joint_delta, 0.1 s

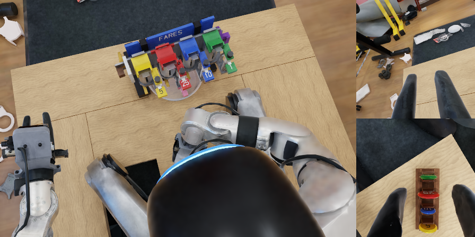R joints -49 -21 53 8 -29 3 77, 159 -6 227, -31 25 -92, 65 76 -1, 47. L joints 8 87 5 -21 -57 1 16, 329 244 425, 96 -10 -26, -20 -90 -39, 20. Camera 118 34 942, 21 -9 -97, -38 -92 0

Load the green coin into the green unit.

R493506503500495508504499 L500500500500500500500501
